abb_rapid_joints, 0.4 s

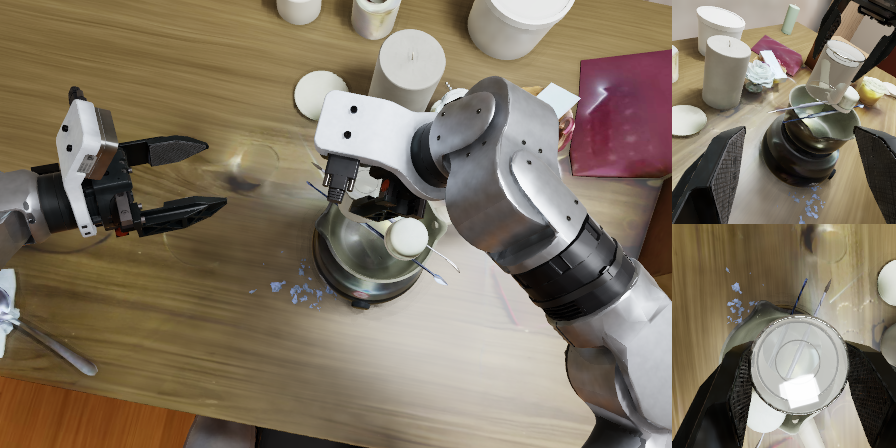R joints -102 -33 63 21 30 58 72, 322 12 203, 1 43 -90, 100 -4 -1, 47. L joints -19 68 4 -3 -68 35 -53, 300 151 208, 46 -86 -21, -80 -51 32, 62. Camera 155 35 705, 24 -1 -97, 19 -98 6
T_ROB_R: MoveAbsJ [-102.0,-33.4,62.6,21.1,29.9,58.4,72.4], vmax, fine, tool0;
T_ROB_R: g_MoveTo 47.0;
T_ROB_L: MoveAbsJ [-18.9,68.1,4.0,-3.3,-68.0,35.4,-53.3], vmax, fine, tool0;
T_ROB_L: g_MoveTo 61.7;

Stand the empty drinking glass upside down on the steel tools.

T_ROB_R: MoveAbsJ [-99.0,-34.2,61.9,18.7,30.1,58.3,70.1], vmax, fine, tool0;
T_ROB_R: g_MoveTo 1.2;
T_ROB_L: g_MoveTo 62.9;
